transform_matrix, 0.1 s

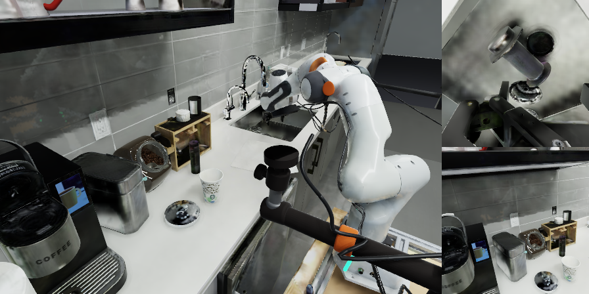R 590 -547 232, 13 -36 -92, 66 73 -19, 80. Camera -2 724 851, 53 -69 -50, -79 -61 0
matrix: -0.741 0.658 0.134 0.590 0.583 0.729 -0.360 -0.547 -0.335 -0.189 -0.923 0.232; gripper: 0.080

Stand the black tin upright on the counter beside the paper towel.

matrix: -0.760 0.617 0.205 0.605 0.527 0.769 -0.361 -0.479 -0.380 -0.166 -0.910 0.265
